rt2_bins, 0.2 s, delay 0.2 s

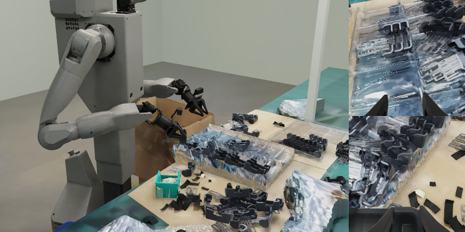R 424 -109 189, 78 22 -58, 30 -95 3, 26. L 443 176 210, 79 -33 -52, -44 -89 -11, 35. Camera 957 -1721 909, -32 88 -34, 94 34 0

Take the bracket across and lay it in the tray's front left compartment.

0 138 149 129 126 126 145 255 128 124 130 129 130 121 153
